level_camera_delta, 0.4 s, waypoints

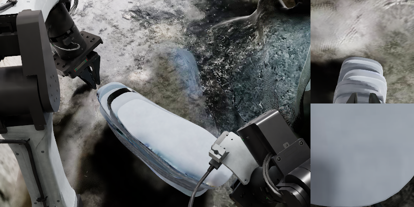R 116 709 219, -28 93 24, 64 -1 77, 17. L -166 713 450, 27 93 -24, 63 1 77, 10. Camera 800, -4 87 48, 100 5 0

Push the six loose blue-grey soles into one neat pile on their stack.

R481494513499500500505 L509495492500500500507
